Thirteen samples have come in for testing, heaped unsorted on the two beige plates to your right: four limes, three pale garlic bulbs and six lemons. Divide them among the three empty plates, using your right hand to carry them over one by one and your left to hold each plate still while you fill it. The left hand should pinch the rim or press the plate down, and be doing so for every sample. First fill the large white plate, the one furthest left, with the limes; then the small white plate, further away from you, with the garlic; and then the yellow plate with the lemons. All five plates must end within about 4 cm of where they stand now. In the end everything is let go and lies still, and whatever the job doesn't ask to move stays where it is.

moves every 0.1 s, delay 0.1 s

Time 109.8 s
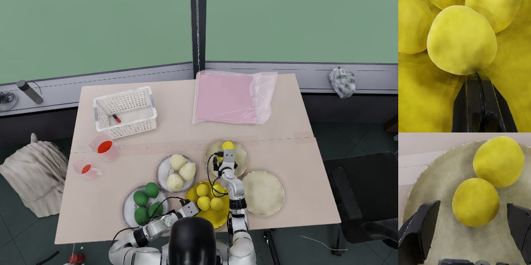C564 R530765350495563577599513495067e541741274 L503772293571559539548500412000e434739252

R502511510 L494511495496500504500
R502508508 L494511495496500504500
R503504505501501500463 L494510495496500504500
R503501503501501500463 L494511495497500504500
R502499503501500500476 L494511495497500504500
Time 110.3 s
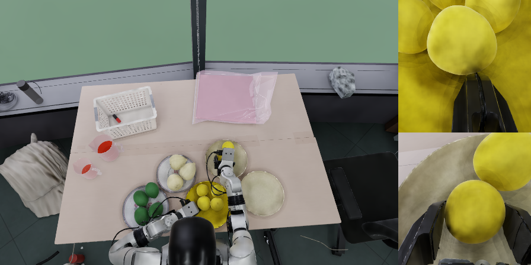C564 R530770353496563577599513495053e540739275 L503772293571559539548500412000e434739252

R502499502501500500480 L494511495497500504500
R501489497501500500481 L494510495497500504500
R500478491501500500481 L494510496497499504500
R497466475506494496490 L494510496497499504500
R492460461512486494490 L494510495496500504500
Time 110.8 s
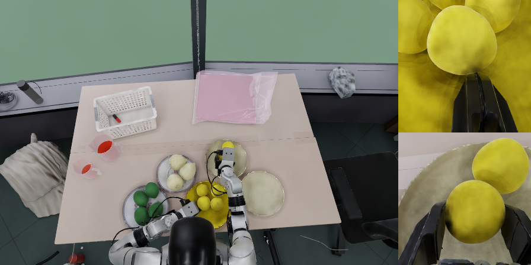C564 R530766351497562578599511496050e542740273 L503772293571559539548500412000e434739252

R489457445520477491490 L494510495496500504500
R487456437525472491490 L494511495496500504500
R484463428526468492490 L494511495497500504500
R483467425527468494490 L494511495497500504500
R484475424522472497490 L494511495497500504500
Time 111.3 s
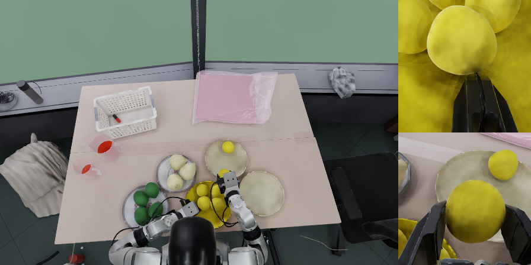C564 R529754324475542587595494530050e556744248 L503772293571559539548501412000e434739253

R486478426520476498490 L494510495496499503500
R485492431510484500490 L493510496497499504500
R483505434501490500490 L494511495497500504500
R482519450491497502490 L494511495497500504500
R484529462484502503490 L494510495496500504500
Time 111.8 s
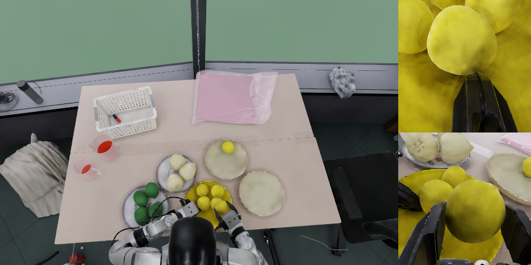C564 R524753294454532583584487552050e564728215 L503772293571559539548500412000e434739252

R489530481486504503490 L493510496497500504500
R494533489487504501490 L494511495496500504500
R498527495492502500490 L494511495497500504500
R499522496495501499490 L494511495497500504500
R501514495497501499520 L494511495497500504500
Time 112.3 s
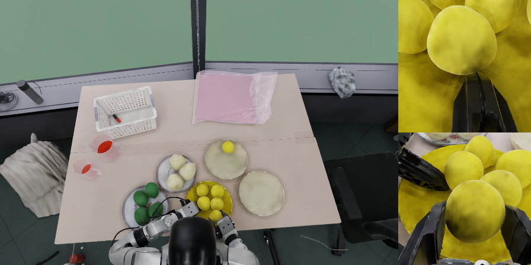C564 R518764287454542578586498551050e560729212 L503772293571559539548500412000e434739252

R501508496498501500520 L493510496497499504500
R502505495498501500515 L493510496497499504500
R502505495 L494510496497499504500
R501503495 L494511495496500504500
R501504495 L494511494496500504500
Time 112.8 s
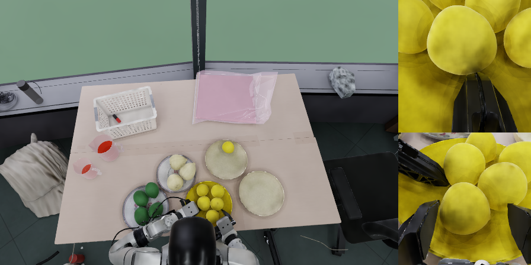C564 R518765287455542578586498551069e560730213 L503772293571559539548500412000e434739252

R502504495 L494511495496500504500
R502504495 L494511495497500504500
R502504495 L494511495497500504500
R502503495 L494510496497500504500
R502504495 L493510496496500504500
R502504495 L493510496496500504500
R502504495 L494511495497500504500
R502504495 L494511495497499504500
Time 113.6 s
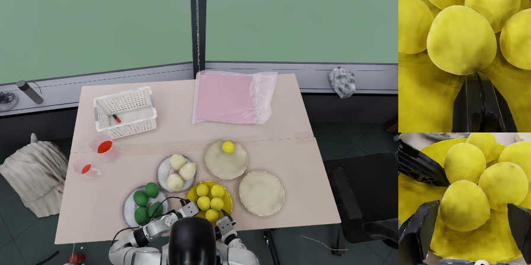C564 R518765287455542578586498551069e560730213 L503772293571559538547501412000e434739253

R502504495 L494511495497499504500
R502503496 L494511495496500503500
R501502498 L494511495496500503500
L494510495496500504500
L494510495497499504500
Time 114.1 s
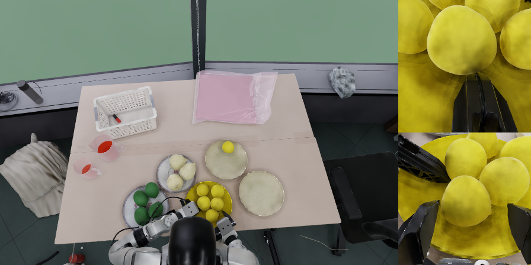C564 R518766286455544578586499551069e560730212 L503772293571559538547500412000e434739253

L494511495497500504500
L494511495497500504500
L494511495496500504500
L494510495497499504500
R504491500 L494510495497499504500
R507482502 L494511495497500504500
R514471519505500503500 L494511495496500504500
